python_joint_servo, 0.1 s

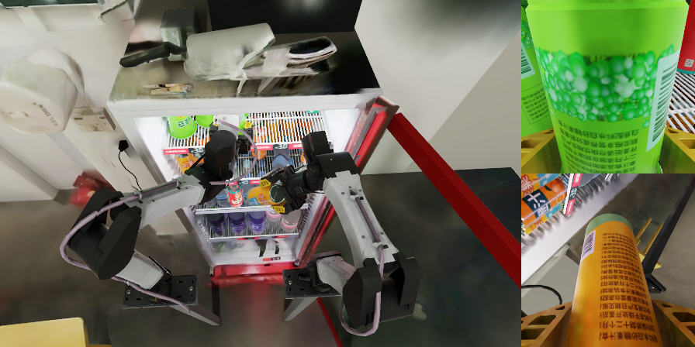R joints 7 63 57 -67 -42 62, 193 -92 200, 13 70 -71, -70 -44 -56, 55. L joints -40 88 52 27 -31 -6, 404 -2 253, 98 -16 -13, -16 -99 1, 65. Camera -151 -48 852, 53 -3 -84, -6 -100 0
right.servo_j([0.129, 1.104, 0.994, -1.167, -0.731, 1.087])
right.gripper.move(0.055)
left.servo_j([-0.705, 1.540, 0.902, 0.477, -0.537, -0.098])
left.gripper.move(0.065)

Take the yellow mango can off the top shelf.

right.servo_j([0.129, 1.104, 0.994, -1.167, -0.731, 1.085])
right.gripper.move(0.035)
left.servo_j([-0.706, 1.533, 0.896, 0.461, -0.528, -0.097])
left.gripper.move(0.084)
